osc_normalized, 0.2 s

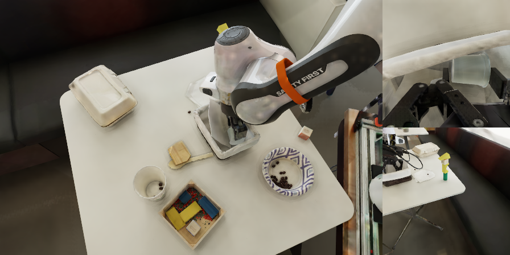R 490 -69 54, -18 11 -98, -51 84 19, 55. Camera 518 292 755, 14 -43 -89, -96 -28 -1

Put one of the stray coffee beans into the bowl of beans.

[0.007, -0.013, 0.181, -0.004, -0.001, -0.012, -0.24]
